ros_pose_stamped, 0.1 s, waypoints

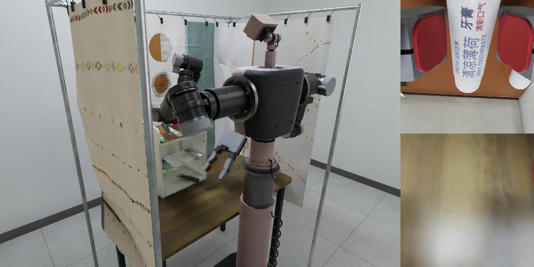R 297 3 121, 0 66 -75, 100 1 1, 106. L 492 149 357, 54 3 -84, -6 100 0, 24. Camera -596 848 805, 72 -60 -34, -64 -77 0
right_pose: {position: {x: 0.2974, y: 0.0034, z: 0.1211}, orientation: {x: -0.659, y: -0.665, z: -0.249, w: 0.247}}
right_gripper: {position: 0.1057}
left_pose: {position: {x: 0.4924, y: 0.1485, z: 0.3573}, orientation: {x: -0.027, y: 0.959, z: 0.009, w: 0.284}}
left_gripper: {position: 0.0243}

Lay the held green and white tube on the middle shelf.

right_pose: {position: {x: 0.2960, y: 0.0032, z: 0.1197}, orientation: {x: -0.659, y: -0.665, z: -0.249, w: 0.247}}
right_gripper: {position: 0.1060}
left_pose: {position: {x: 0.4928, y: 0.1477, z: 0.3633}, orientation: {x: -0.021, y: 0.959, z: 0.005, w: 0.283}}
left_gripper: {position: 0.0236}
